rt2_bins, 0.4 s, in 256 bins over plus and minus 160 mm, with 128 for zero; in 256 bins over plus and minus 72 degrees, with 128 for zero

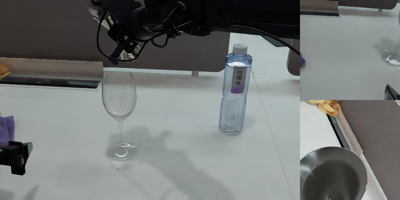R 400 82 296, 66 65 -37, 72 -41 56, 18. L 239 271 108, 95 -20 -25, -18 -98 9, 88. Camera -327 -89 532, 87 12 -47, 14 -99 0

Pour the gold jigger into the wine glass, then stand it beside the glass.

0 126 100 127 144 147 114 255 128 128 128 128 128 128 0
